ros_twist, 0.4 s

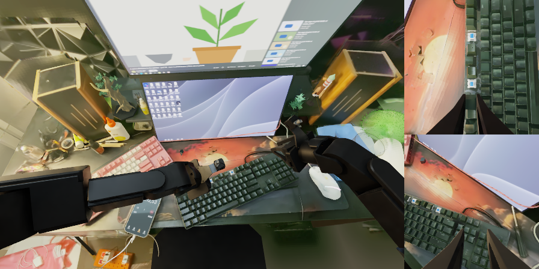R 461 -205 163, 50 43 -75, 65 -76 0, 28. L 394 13 67, 23 -44 -87, -93 -36 -7, 14. Base. Camera 218 24 655, 51 0 -86, -1 -100 -1

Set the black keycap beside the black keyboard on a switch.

right_twist: {linear: {x: 0.000, y: 0.000, z: 0.000}, angular: {x: 0.00, y: 0.00, z: 0.00}}
right_gripper: {position: 0.030}
left_twist: {linear: {x: -0.004, y: -0.006, z: -0.028}, angular: {x: 0.00, y: 0.03, z: 0.01}}
left_gripper: {position: 0.011}
cmd_vel: {linear: {x: 0.000, y: 0.000}, angular: {z: 0.000}}
